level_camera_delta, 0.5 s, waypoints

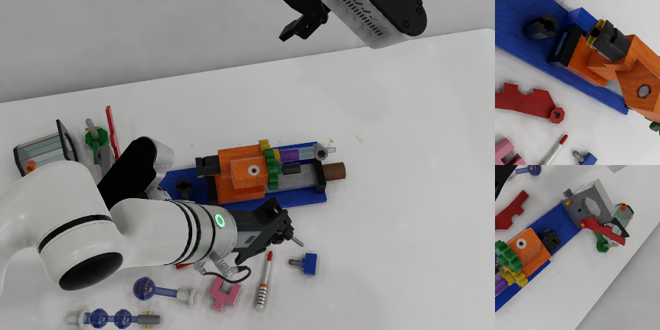R 22 455 423, -49 84 24, -74 -55 38, 61. L 39 648 239, 52 80 30, 62 -60 51, 12. Camera 785, 0 89 46, 100 0 0

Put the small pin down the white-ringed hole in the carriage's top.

R500500500500500500501 L488466525540551516488
